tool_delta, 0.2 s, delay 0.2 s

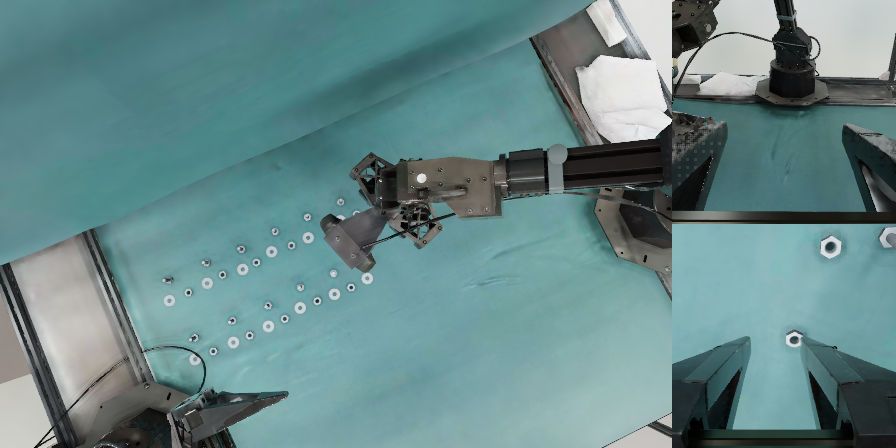R 90 700 102, 0 100 0, -68 0 74, 27. L -45 454 -161, 89 -3 45, 45 -1 -89, 62. Camera 760, 0 99 11, 100 0 0

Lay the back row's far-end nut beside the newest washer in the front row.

R473513514500499499501 L500500500500500500500
